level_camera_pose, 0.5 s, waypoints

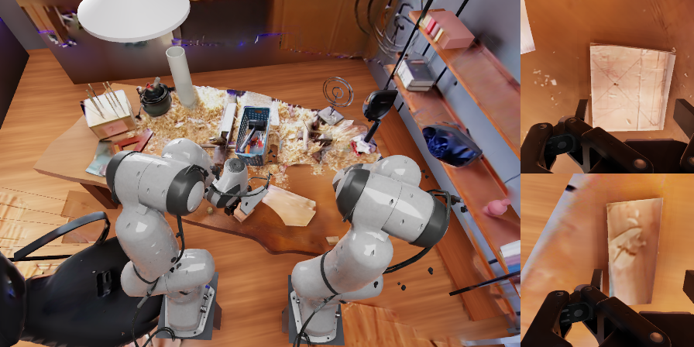R 438 1124 513, -2 100 0, -95 -2 -30, 82. L -65 1162 529, 0 100 0, -64 0 -77, 89. Camera 1188, 2 86 52, 100 -3 0
R610781378498600500405498470082 L484791382500600500436500423089

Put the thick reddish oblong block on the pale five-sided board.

R610794378500600499405499470082
